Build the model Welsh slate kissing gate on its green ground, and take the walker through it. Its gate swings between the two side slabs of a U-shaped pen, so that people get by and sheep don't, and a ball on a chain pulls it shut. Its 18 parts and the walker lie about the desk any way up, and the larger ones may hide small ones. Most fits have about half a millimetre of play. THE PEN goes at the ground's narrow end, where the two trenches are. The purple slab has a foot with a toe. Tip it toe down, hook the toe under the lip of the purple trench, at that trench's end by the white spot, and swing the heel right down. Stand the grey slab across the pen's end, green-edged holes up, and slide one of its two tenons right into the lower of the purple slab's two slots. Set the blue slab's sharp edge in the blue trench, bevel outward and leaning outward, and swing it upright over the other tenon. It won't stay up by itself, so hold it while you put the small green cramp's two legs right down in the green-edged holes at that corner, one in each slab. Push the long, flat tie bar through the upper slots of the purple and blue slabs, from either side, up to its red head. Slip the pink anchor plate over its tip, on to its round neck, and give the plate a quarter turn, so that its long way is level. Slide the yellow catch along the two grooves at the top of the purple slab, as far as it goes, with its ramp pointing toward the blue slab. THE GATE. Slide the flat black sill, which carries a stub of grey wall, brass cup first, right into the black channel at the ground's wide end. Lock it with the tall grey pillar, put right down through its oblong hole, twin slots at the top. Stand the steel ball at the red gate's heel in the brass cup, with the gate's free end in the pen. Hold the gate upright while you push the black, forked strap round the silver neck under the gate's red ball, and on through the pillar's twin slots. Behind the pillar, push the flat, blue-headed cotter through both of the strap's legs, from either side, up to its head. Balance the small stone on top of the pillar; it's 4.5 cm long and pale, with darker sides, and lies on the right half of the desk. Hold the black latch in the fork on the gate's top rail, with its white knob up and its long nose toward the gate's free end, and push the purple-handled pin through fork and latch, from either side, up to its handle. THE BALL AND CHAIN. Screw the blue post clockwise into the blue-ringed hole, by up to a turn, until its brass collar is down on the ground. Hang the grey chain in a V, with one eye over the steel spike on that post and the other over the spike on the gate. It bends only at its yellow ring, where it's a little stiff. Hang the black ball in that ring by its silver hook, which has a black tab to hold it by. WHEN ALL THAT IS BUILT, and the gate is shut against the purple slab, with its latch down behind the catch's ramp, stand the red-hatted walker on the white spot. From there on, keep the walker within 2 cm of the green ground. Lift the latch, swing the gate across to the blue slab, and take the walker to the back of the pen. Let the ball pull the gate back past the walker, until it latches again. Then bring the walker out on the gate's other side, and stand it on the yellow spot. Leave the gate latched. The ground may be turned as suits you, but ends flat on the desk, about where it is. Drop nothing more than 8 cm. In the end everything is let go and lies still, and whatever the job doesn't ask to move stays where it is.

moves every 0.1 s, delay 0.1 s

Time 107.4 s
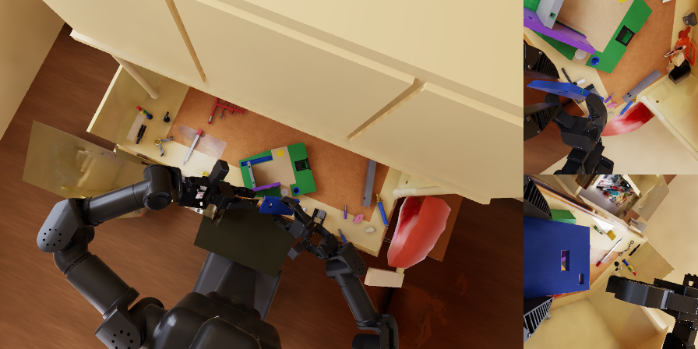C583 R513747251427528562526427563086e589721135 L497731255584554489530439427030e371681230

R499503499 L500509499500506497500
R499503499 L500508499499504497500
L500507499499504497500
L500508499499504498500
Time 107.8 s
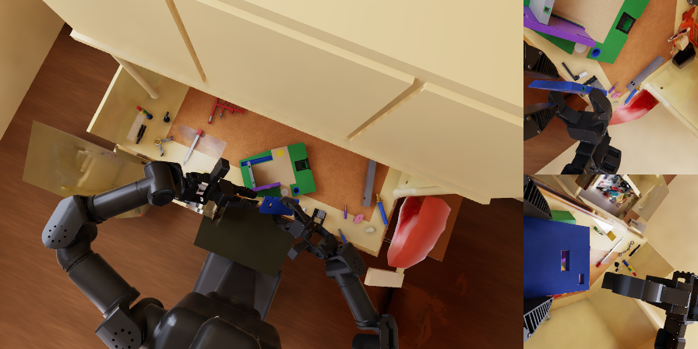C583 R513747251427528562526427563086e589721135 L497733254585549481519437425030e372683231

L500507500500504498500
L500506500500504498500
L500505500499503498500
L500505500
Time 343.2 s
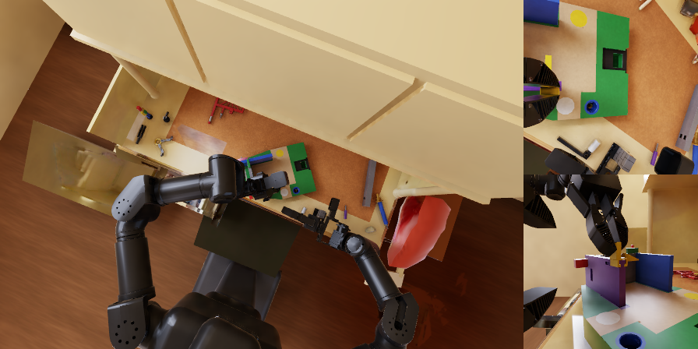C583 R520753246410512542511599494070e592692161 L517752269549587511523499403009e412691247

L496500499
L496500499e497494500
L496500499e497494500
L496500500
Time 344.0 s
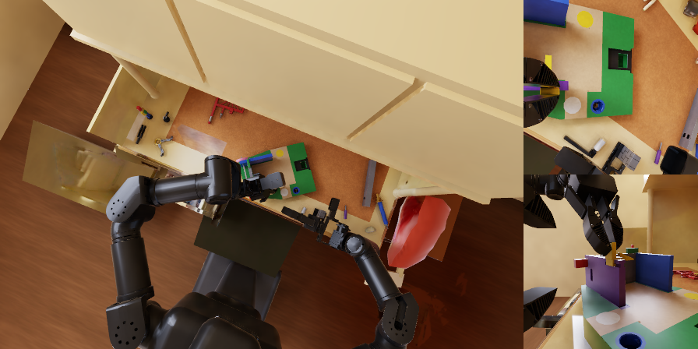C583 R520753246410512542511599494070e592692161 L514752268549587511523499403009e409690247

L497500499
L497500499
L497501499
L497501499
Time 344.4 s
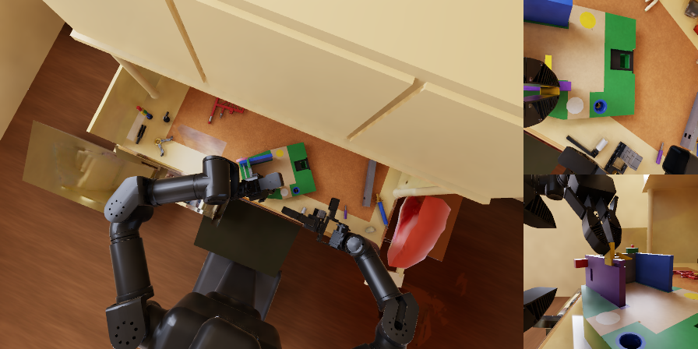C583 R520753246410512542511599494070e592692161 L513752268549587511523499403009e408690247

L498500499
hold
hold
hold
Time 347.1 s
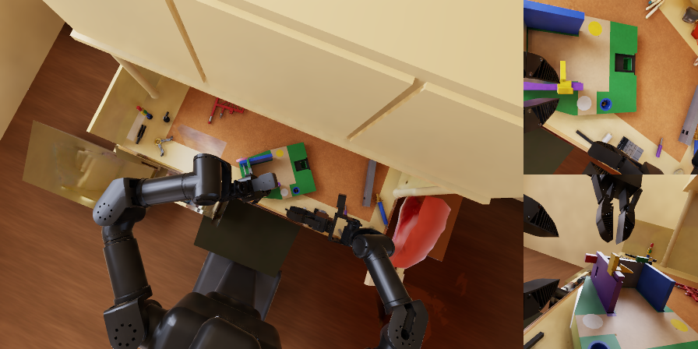C583 R527751244408525531533592522051e593686160 L507744267548587511523499403018e404685246

R515499498508496493500 Le497492499
R513500497507495494500
R514500497506496494500
R513500499505497495500
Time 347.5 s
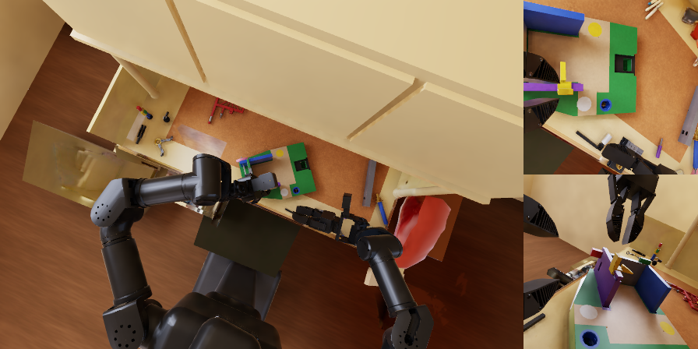C583 R533751243409531528540585535051e594684158 L507744267548587511523500403018e404683246

R513500498506497495500
R515501498506497495500
R515500497506497495500
R515501498506496494500
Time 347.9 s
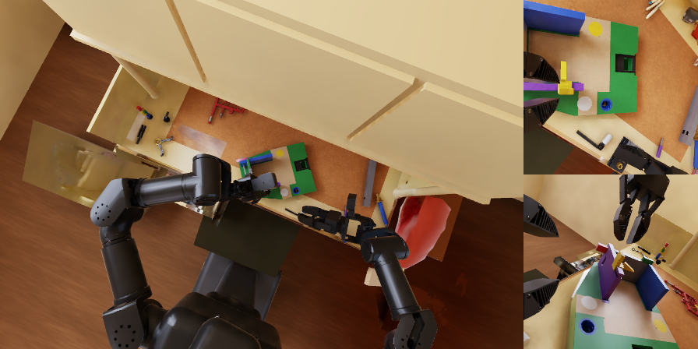C583 R539752242410536526544578544051e595682156 L507744267548587511523499403018e403683246

R510500498504498497500
R510501499504498497500
R513502497505497495500
R515501498505497495500
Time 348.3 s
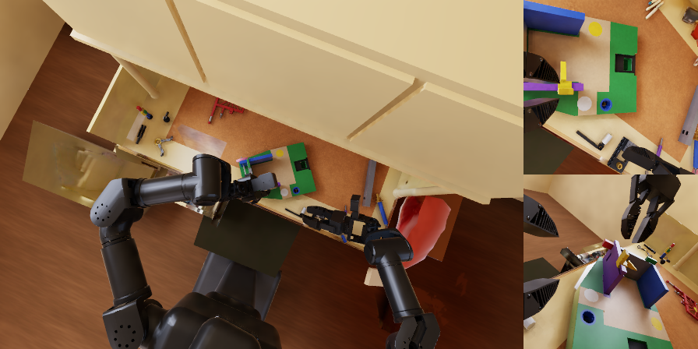C583 R543752241412540524547572551051e595682155 L507744267548587511523499403018e403683246

R515501497505497495500 Le498494499
R512502498504498496500 Le498494499
R512501498504498496500
R513502497505497495500
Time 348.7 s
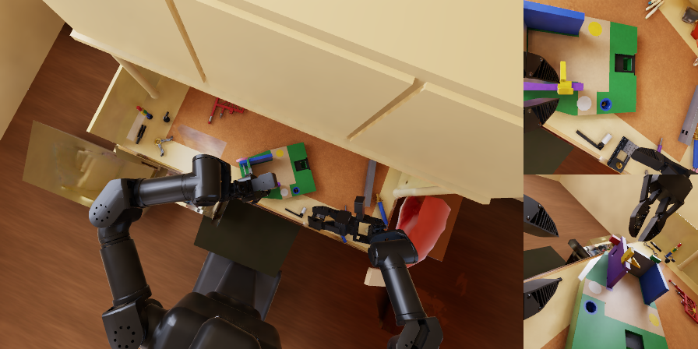C583 R548753241414545524549565557051e596681154 L507744267548587511523499403018e403682246

R515502497506496495500
R515503497506496495500
R512502498504498496500
R512502498504498496500
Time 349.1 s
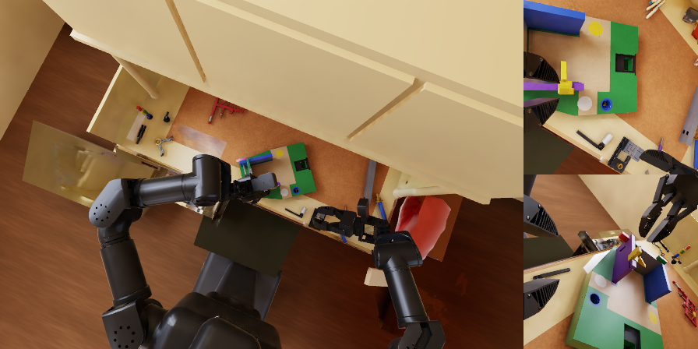C583 R553754240416549523551557565051e596681152 L507744267548587511523499403018e403682246

R514503497505497495500
R516504497506497495500
R515503497506496495500
R510503497504498497500
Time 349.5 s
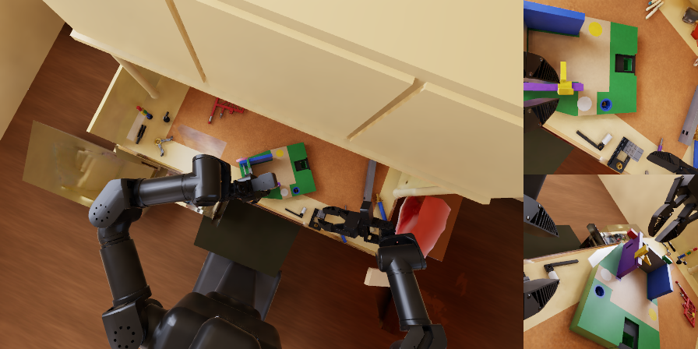C583 R559755239418553523551548571051e597681150 L507744267548587511523499403018e403682246

R510504497504498496500
R513506496505496494500
R514505497506496494500
R513504497506497495500
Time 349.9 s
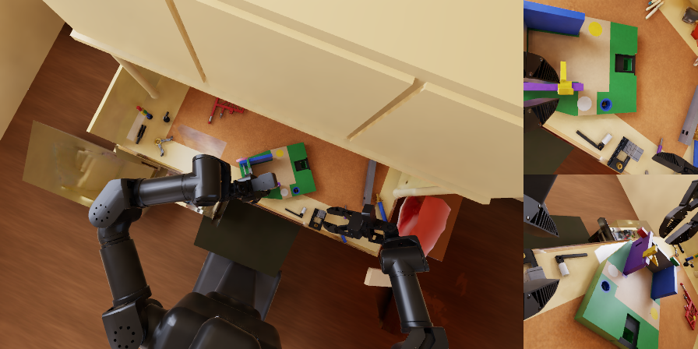C583 R563757238421558523551539577051e597681149 L507744267548587511523499403018e403682246

R512506496506496495500
R512507496506496494500
R512508496506496494500
R510506497505497495500
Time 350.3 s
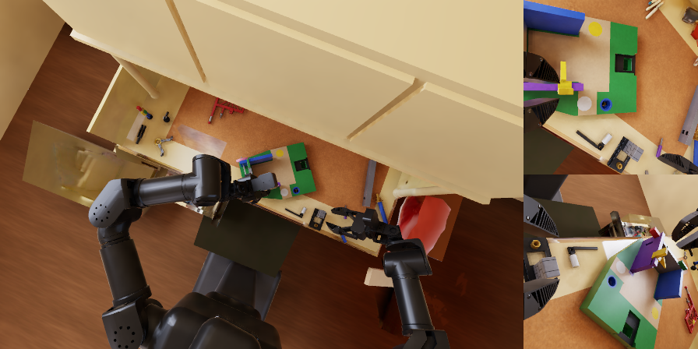C583 R568759237425562524548527583051e598682147 L507744267548587511523499403018e403682246

R508507498505497495500
R507507498506496494500
R507508497505496494500
R506507497504497495500
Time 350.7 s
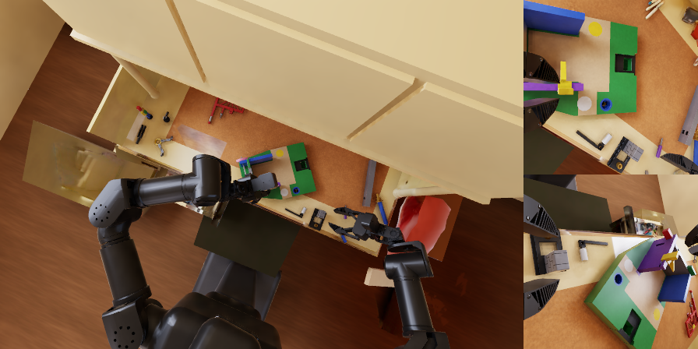C583 R571761237429566525545516588051e598682146 L507744267548587511523499403018e403682246

R504505498503499497500
R502505498503498498500
R501507498503497497500
R502508499503498496500
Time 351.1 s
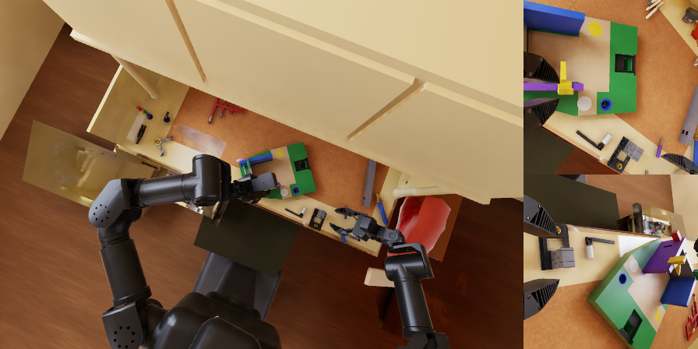C583 R573763237432568526543508590051e598683146 L507744267548587511523499403018e403682246

R501506499504498497500
R499505498503497497500
R500506497502498498500
R498504499
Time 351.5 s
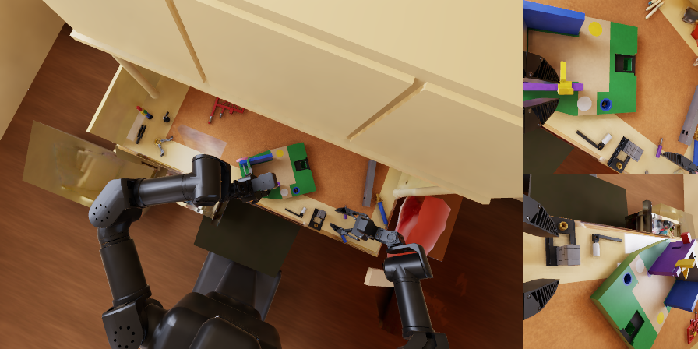C583 R573765237434570528541502591051e598683145 L507744267548587511523499403018e403682246

R498504498
R499504499500499499500
R499504499
R498504499e500505498
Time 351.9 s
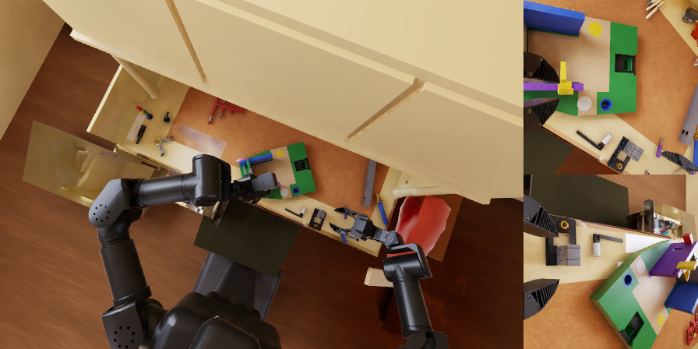C583 R573766237435571528540501592051e598684145 L507744267548587511523499403018e403682246

R499505499e500505498
R499503499
R499503499
R499503500501500500500
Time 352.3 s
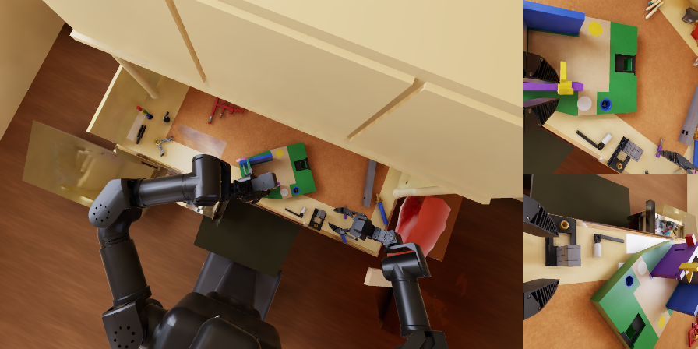C583 R573767237435571528540501592051e598685145 L507744267548587511523499403018e403682246

R498504500
R498504499
R498504499
R499503499500499499500
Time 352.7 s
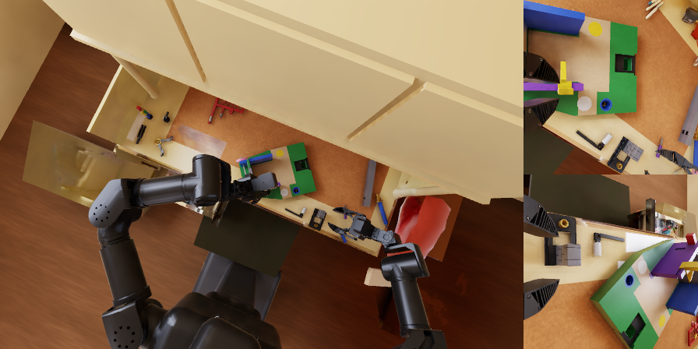C583 R572768237435570529540500592051e598685145 L507744267548587511523499403018e403682246

R499502499
hold
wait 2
R496504500
R493507501
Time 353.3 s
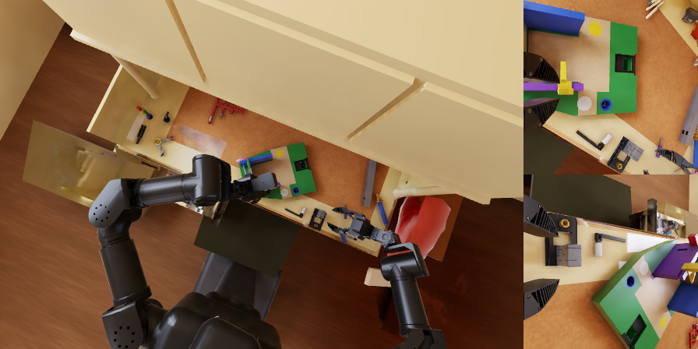C583 R572768237436571528539499592051e598685146 L507744267548587511523499403018e403682246

R491509501
R491509500501500500500
R492508500
R494506499
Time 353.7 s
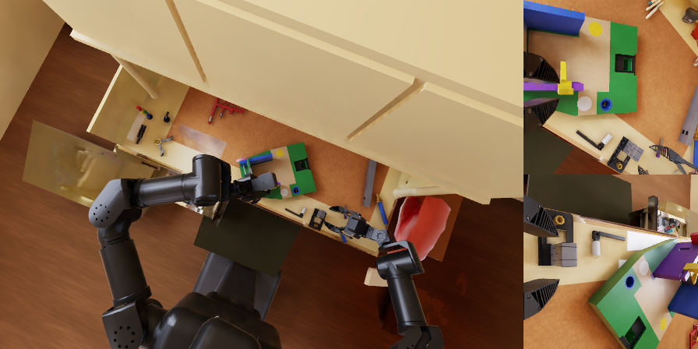C583 R569771239436571529540498592051e598686147 L507744267548587511523499403018e403682246

R495505500
R494505500
R494506500
R495506500
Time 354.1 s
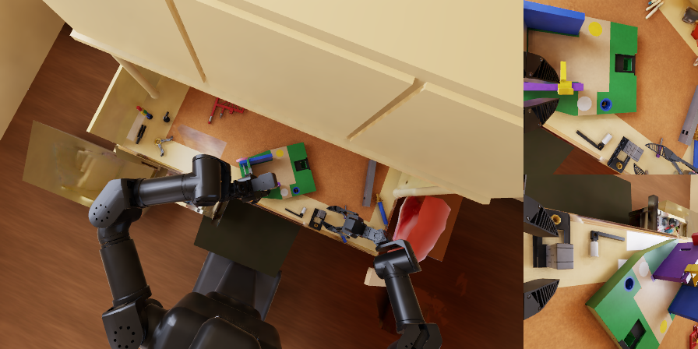C583 R567773239436571530540498592051e598687147 L507744267548587511523499403018e403682246

R496505500
R497504500
R497504500
R497504499
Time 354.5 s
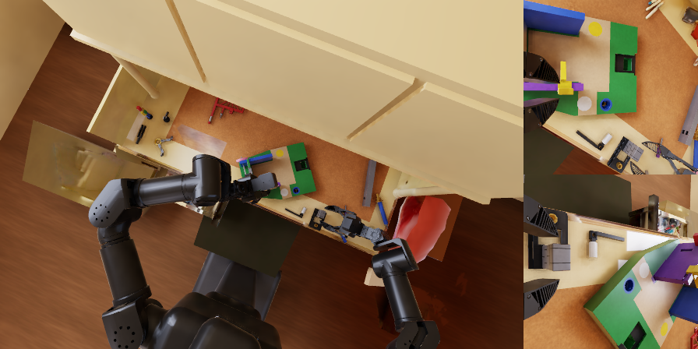C583 R566774239436571529539498592051e597687148 L507744267548587511523499403018e403682246

R498504499
R498503499
R498503500
R498503500
